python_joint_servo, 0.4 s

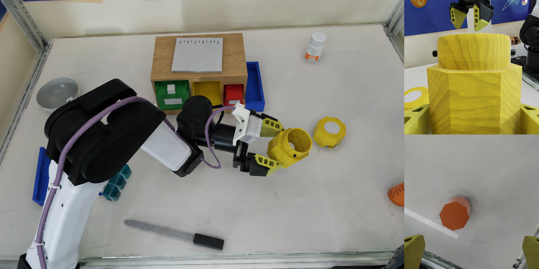R joints -50 66 56 -72 -21 -76, 174 -420 147, 35 13 -93, 47 -88 5, 80. L joints -42 131 58 77 64 3, 244 -125 109, -28 -96 1, -96 28 -9, 64. Camera -41 14 619, 54 4 -84, -1 -100 -5
right.servo_j([-0.864, 1.159, 0.981, -1.251, -0.358, -1.335])
right.gripper.move(0.080)
left.servo_j([-0.738, 2.290, 1.007, 1.347, 1.116, 0.050])
left.gripper.move(0.064)

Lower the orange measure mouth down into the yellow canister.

right.servo_j([-0.838, 1.152, 0.940, -1.277, -0.341, -1.316])
right.gripper.move(0.079)
left.gripper.move(0.023)
